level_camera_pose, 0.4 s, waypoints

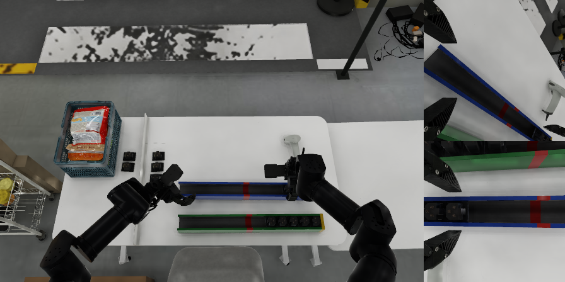R 294 1295 424, 0 100 0, 1 0 100, 72. L -110 1279 432, 49 78 38, 62 0 -79, 94. Camera 1362, -1 90 45, 100 1 0
R574824356500600500501500600072 L473820358549578538562500421094

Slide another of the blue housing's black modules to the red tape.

L485823358558579521535500406094
